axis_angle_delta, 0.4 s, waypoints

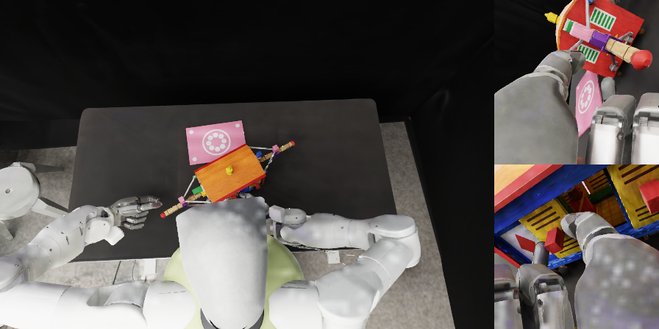R 331 -8 91, 78 60 17, 56 -79 25, 26, tips -41 -75 199, -37 -107 197, -20 -74 103, 1 -77 96, 20 -84 87. L 310 248 125, -1 -100 -6, 34 6 -94, 29, tips -46 74 199, -43 111 199, -20 74 102, 0 76 96, 18 82 86. Camera 58 -20 1217, 33 -2 -94, -3 -100 1

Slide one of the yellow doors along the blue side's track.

right position: 0.0 0.0 0.0; rotation: 0.58 0.43 0.69 0.1; gripper: 2.8; index: 0.0 0.0 0.0; middle: 0.0 0.0 0.0
left position: -0.2 0.6 -1.1; rotation: -0.25 0.69 0.67 9.7; gripper: 3.2; thumb: 0.0 0.1 0.0; index: 0.0 0.0 0.0; middle: 0.0 0.0 0.0
